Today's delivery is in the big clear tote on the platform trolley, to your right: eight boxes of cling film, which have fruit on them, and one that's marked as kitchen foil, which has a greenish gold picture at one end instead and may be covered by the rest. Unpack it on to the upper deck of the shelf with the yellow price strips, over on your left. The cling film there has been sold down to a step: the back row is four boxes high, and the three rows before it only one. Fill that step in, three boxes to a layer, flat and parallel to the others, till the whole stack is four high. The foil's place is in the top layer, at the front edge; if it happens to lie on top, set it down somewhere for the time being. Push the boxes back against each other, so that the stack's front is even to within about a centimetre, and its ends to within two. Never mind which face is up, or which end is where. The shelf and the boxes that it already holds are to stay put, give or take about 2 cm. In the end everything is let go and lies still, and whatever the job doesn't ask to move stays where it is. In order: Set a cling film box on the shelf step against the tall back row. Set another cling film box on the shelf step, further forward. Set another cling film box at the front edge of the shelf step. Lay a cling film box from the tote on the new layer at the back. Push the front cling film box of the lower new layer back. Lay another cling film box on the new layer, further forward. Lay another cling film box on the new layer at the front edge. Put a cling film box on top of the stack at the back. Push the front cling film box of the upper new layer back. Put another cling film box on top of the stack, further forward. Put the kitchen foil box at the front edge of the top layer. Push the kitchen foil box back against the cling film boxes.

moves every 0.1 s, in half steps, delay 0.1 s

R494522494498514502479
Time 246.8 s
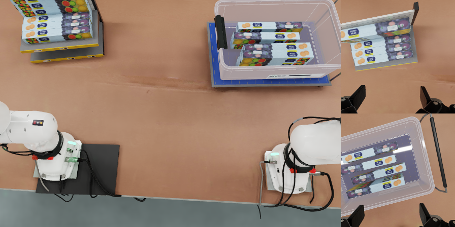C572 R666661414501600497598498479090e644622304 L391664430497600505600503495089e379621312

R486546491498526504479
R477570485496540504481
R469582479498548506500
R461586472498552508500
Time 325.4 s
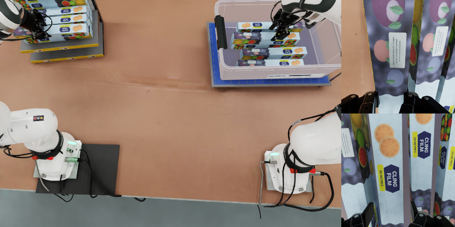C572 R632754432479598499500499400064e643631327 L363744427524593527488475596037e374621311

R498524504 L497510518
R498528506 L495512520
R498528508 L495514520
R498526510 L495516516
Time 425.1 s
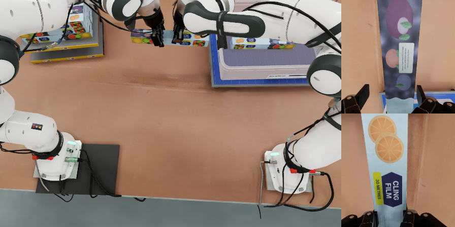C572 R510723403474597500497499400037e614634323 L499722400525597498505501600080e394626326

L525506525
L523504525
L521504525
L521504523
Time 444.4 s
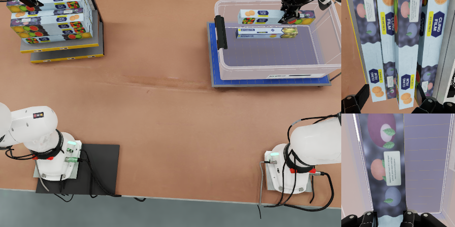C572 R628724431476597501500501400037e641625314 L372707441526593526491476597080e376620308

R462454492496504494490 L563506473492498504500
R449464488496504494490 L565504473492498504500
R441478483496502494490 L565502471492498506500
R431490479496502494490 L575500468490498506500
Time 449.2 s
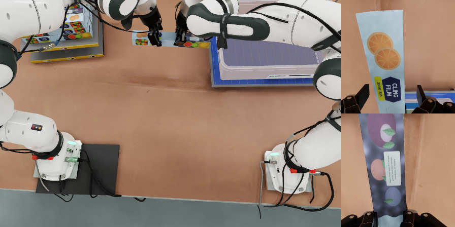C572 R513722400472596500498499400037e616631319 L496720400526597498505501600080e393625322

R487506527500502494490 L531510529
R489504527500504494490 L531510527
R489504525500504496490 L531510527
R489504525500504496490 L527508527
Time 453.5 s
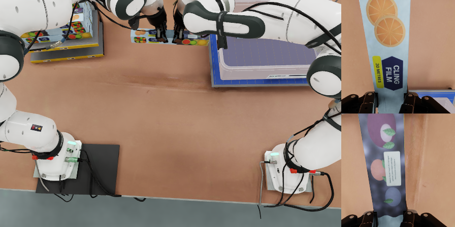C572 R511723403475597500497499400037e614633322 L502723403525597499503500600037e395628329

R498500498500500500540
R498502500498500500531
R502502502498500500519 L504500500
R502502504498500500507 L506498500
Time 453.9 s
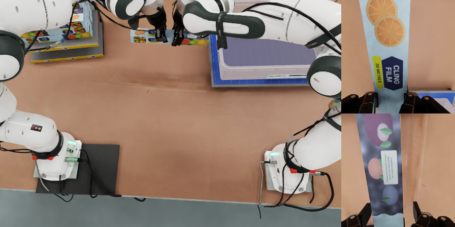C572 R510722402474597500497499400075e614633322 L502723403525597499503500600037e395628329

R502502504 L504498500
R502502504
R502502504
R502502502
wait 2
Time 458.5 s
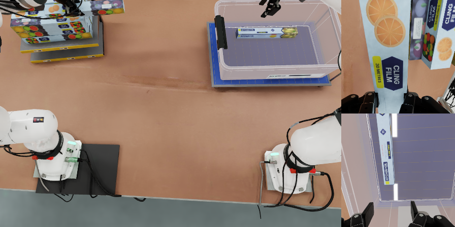C572 R610723440478598502500502400064e638629322 L410715433526594524489478597037e381620302

R576526532 L420498498508500496490
R561522527 L436498493506500496490
R561534525502498498500 L434502493506500496490
R559546523 L434506493
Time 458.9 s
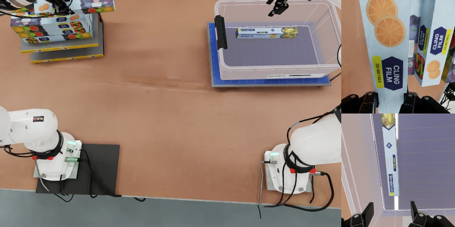C572 R620726445479598502500502400064e640631326 L399715435525593526488477596037e380620303

R563556525 L426508494
R551546524 L442508493
R543556522 L440510493
R537566520 L440514495502504494490
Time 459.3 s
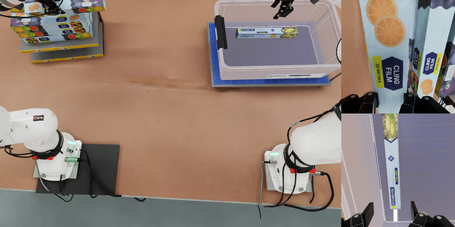C572 R629734447479598501500501400064e642633330 L389715435524593527487475596037e379620303

R537580518 L430518497502504494490
R529564513 L446518499500504494490
R526572509 L444518503500502494490
R524574505 L444516505502504494490
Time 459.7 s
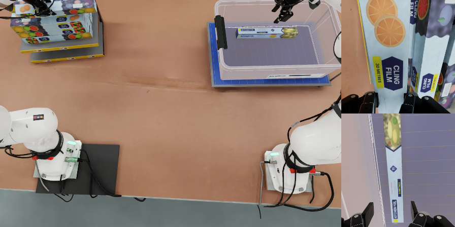C572 R633743449479598501501501400064e643636334 L379717435524593527488476596037e378620304

R522574501 L442512507502504494490
R520560499 L454510506502504494490
R518552497 L462510506502502494490
R516544497 L470510505502502494490
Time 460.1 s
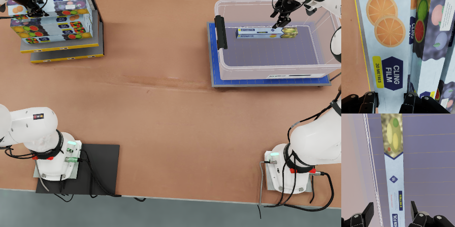C572 R636754450479598501501501400064e644640339 L370719436524593526488476596037e376620306

R516538495 L474510505502504494490
R514534495 L476510503502504494490
R514530495 L480508503504504494490
R510520496 L488506503504504494490
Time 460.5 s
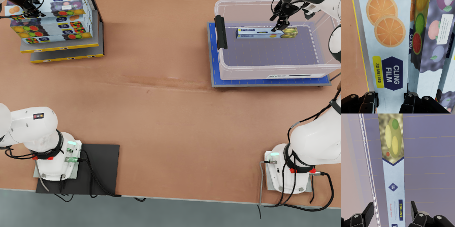C572 R637760450479598501501501400064e644642341 L365721436524594526488476596037e375620308

R510516496 L490504502504502492490
R510516496 L490506502504502492490
R512518495 L488508503504502494490
R512520495 L486508503502502494490
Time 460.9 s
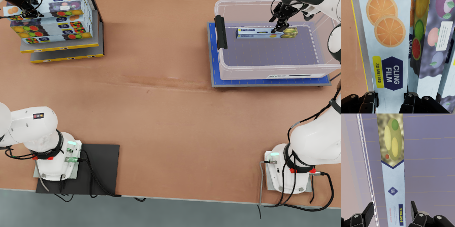C572 R637762450479598501501501400064e645643342 L364722436524593526488476596037e374620309

R512520495 L488508503504502494490
R510514496 L492506502504504494490
R508510496 L496504502504504494490
R506504496 L500500502504502494490
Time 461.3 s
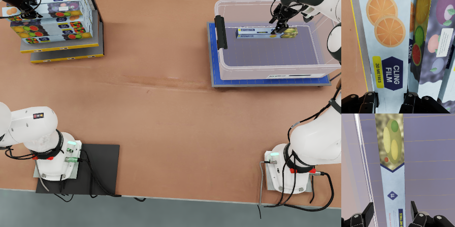C572 R638765450479598501500501400064e645644342 L362723436524594526488477596037e374621310

R506502496 L502500502504502494490
R506502496 L502500502504502494490
R506502496 L502500502504502494490
R506500494
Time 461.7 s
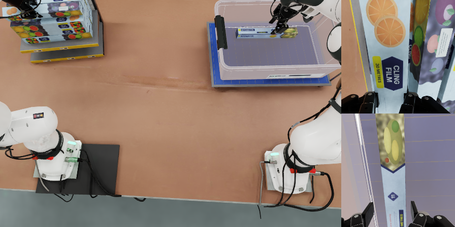C572 R638765450479598502501502400064e645644343 L362723437525593526488476596037e374621310

R504498492
R502496492
R502492492
R500490494 L504500498
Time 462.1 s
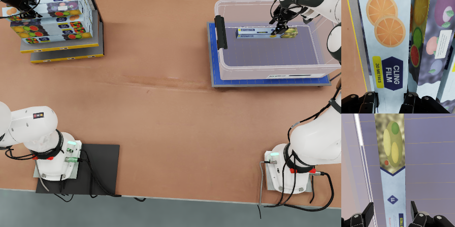C572 R639767450479598503501503400064e645644342 L361723437527592527488475596037e374621310

R500490494
R500492496
R500496496
hold
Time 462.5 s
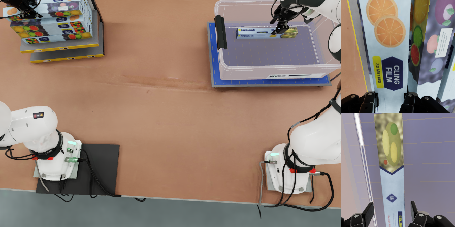C572 R639765449479598503501504400064e645643342 L362723437527592527489475596037e374621311

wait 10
R500508504498498500500 L500502504
R500516506 L498506508
R500524506 L499510514
R500530506 L497512518
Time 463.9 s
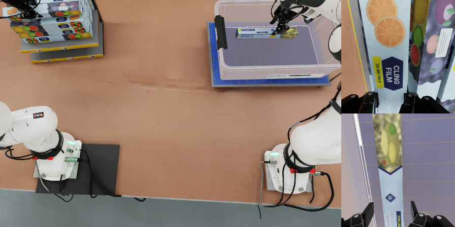C572 R639765449479598503501503400064e645642341 L362723437527592527489475596037e374621311

R500536506 L497514520
R500538508 L497514520
R501534512 L495512522
R501526514 L495508522
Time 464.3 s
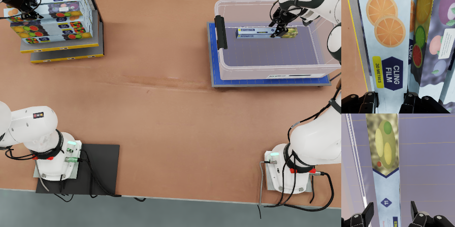C572 R639769447479598501502502400064e645644343 L362725437528593526489476596037e374621311

R501524514 L495506524
R501524514 L495506524
R501526514 L495508524
R501528514 L495508524
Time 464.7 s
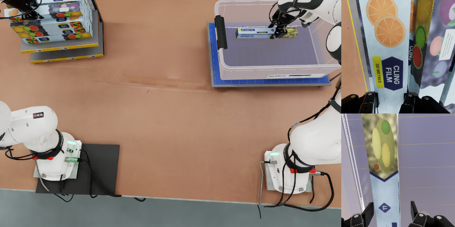C572 R639772447479598501502501400064e645645344 L362725437528593526488476596037e373621312

R501524514 L495508522
R499518514 L495506522
R499512514 L495504520
R499508514 L495504520
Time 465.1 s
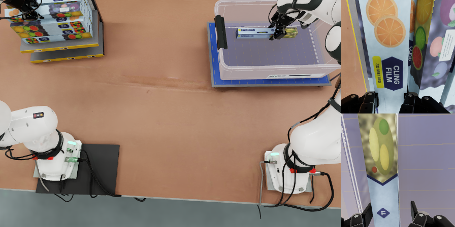C572 R639774447479598501502501400064e645646344 L362726437528593526488476596037e373621313

R499508514 L495504520
R499508514 L495504518
R499508512502500500460 L497506514502500500514
R498506510502500500460 L498504508500500500512
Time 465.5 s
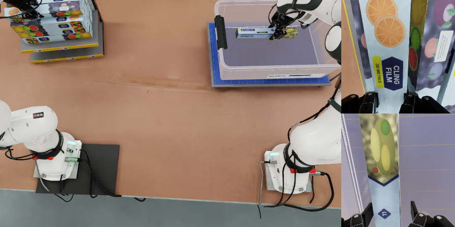C572 R639774448479598502501502400064e645646345 L361726439527592527488476596037e373621313

R496504508500500500460 L500504504500500500512
R496502506500500500460 L500502500500500500509
R496502502500500500468
R496502500500500500468 L502500496
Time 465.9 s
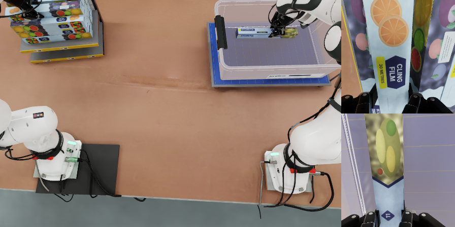C572 R640775449480598503501503400033e645647345 L361726440527592527488475596049e373622315

R496502498500500500468 L502500496
R496502498 L502500496
R496502498 L502500496
L502500496
L502500496
L502500496
L502500496
L502500496
L502500496
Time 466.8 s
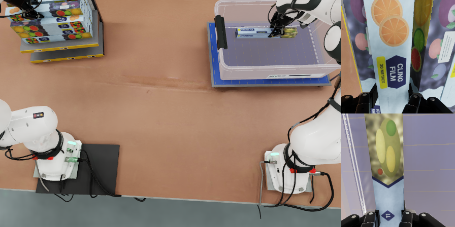C572 R639775449479598503502503400033e645647345 L361726440527592527488475596049e373622315

L502500496
L500500496
L500500496
L500500496
L500500496
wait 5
R502502496
R502502496
R502502496
R502502496
R502502496
R502502496
R502502496
R502502496
R502480496 L500492498
R502458496 L500484496
R502428496 L502474492
R502398496 L502468490
R504392494 L503472488
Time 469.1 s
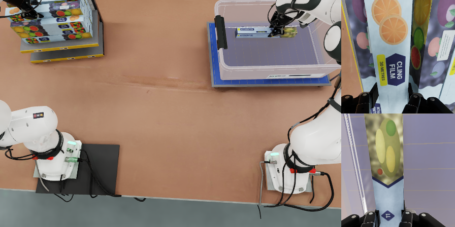C572 R639773450479598503502503400033e645646345 L361724440527592528488474596049e373621313

R506378492 L503472486
R510372490 L501474486
R511368487 L501472484
R513390487 L499478486
